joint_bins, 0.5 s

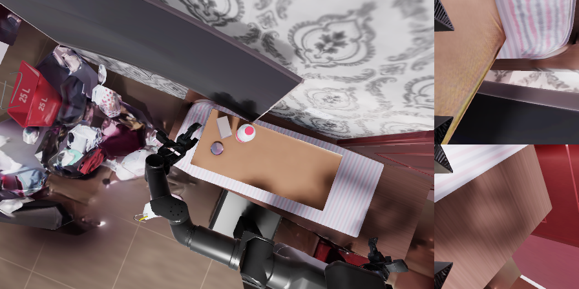R joints 59 -84 28 -111 -83 -53 -46, 171 -557 205, 54 -49 -69, -58 -81 13, 103. L joints 25 77 -5 -48 165 56 -3, 346 616 279, 71 -29 -64, 67 4 74, 103. Camera 270 483 1433, 4 2 -100, 40 -91 0

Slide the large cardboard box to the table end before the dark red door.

128 128 128 128 128 128 128 254 172 121 177 98 126 118 138 254
